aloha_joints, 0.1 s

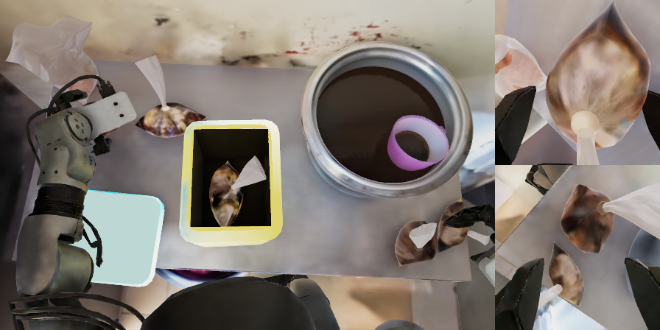R joints -105 -123 122 27 12 -85 56, 111 -331 110, 7 35 -93, 85 46 24, 60. L joints -80 42 -54 48 10 23 -50, 447 215 33, 52 1 -85, -83 -22 -51, 81. Camera 115 -7 662, 29 -6 -95, -19 -98 0
[-1.389, 0.737, -0.944, 0.844, 0.177, 0.397, -0.875, 0.99, -1.826, -2.146, 2.131, 0.475, 0.208, -1.478, 0.977, 0.73]

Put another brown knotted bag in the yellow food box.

[-1.390, 0.736, -0.946, 0.845, 0.177, 0.396, -0.875, 1.00, -1.826, -2.146, 2.131, 0.475, 0.208, -1.478, 0.977, 0.72]
